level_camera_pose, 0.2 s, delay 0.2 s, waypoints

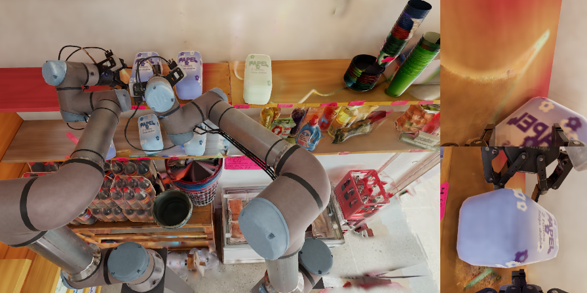R -240 618 732, -24 51 83, -1 -85 52, 0. L -378 670 818, 46 60 66, -1 -74 68, 62. Camera 1096, -1 82 57, 100 1 0
R440655433476551583499415552000 L406667454546560566499426568062

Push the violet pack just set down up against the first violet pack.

R446653430476551583499415552000 L412667454546561565499428569062
